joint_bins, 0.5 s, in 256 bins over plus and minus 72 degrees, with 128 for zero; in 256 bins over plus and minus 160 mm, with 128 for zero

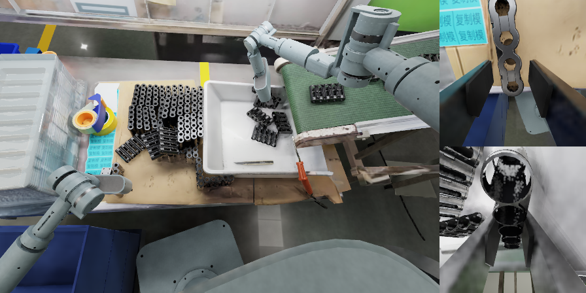R joints 1 78 -4 -22 65 87 -49, 660 -518 59, -21 -48 -85, 91 -41 1, 23. L joints -116 -87 145 -111 1 103 -38, 456 170 52, 15 -5 -99, -29 -96 0, 44. Base. Head -21 67. Camera 215 -20 792, 36 -25 -90, -33 -94 13

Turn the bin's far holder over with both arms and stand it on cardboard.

128 128 128 128 128 128 128 25 128 128 128 128 128 128 128 128 128 128 128 128 128
